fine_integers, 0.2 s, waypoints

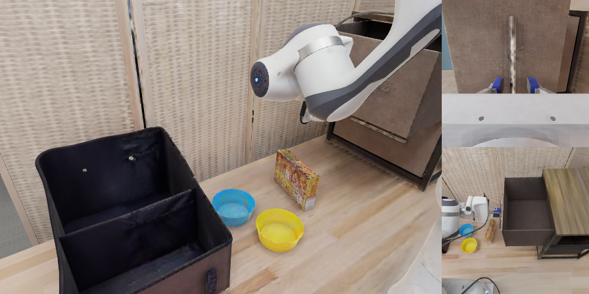R 386 -143 349, 3 -98 -17, 0 17 -98, 39. Camera -69 515 588, 73 -46 -51, -53 -85 1
38627,-14314,34921,-275,23916,-20063,3894

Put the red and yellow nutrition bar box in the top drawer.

38534,-14030,35076,-312,23936,-20082,4055
